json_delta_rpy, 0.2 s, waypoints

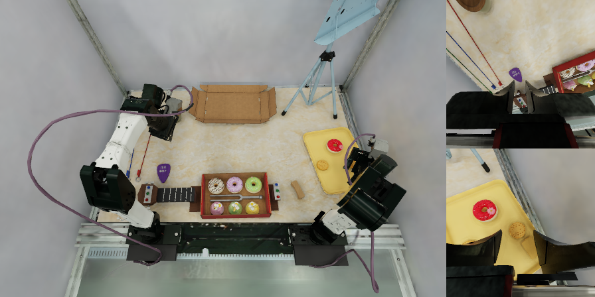R 283 -518 61, 82 -34 -46, -37 -93 3, 73. L 330 255 189, 34 -15 -93, -42 -91 0, 24. Camera -162 0 960, 50 4 -87, 1 -100 -4

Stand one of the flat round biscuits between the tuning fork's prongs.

{"right": {"position": {"x": 7.0, "y": -3.0, "z": 8.1}, "rotation": {"roll": -2.0, "pitch": -6.7, "yaw": 2.0}, "grip": 0.81}, "left": {"position": {"x": 0.1, "y": 0.4, "z": -0.2}, "rotation": {"roll": 0.2, "pitch": -0.2, "yaw": -0.3}}}
